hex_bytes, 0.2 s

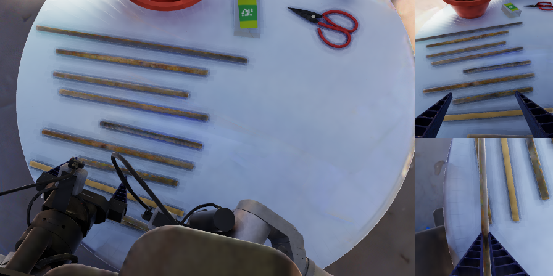R -56 1092 23, -45 89 3, 39 17 91, 11. L -208 1021 155, 29 59 76, 93 0 -36, 103. Camera 1143, 0 98 21, 100 0 0

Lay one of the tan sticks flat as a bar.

79F8EF79D79A8248E3FFF800800800800800800000
